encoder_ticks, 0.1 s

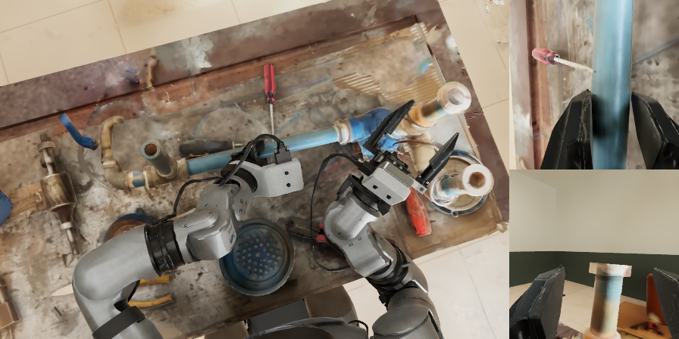R joints -20 -20 12 -52 -3 47 -72, 253 -263 230, 50 -74 46, -82 -57 -1, 63. L joints -96 37 -76 -18 -45 61 -6, 321 -60 54, 50 -49 -71, -80 6 -60, 29. Camera 160 3 761, 19 -6 -98, -30 -95 0
1819,1818,2186,1452,2018,2580,1230,63,961,2466,1181,1845,1537,2741,1978,29

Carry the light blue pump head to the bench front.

1834,1830,2199,1453,2008,2572,1231,64,962,2461,1184,1844,1539,2732,1978,0
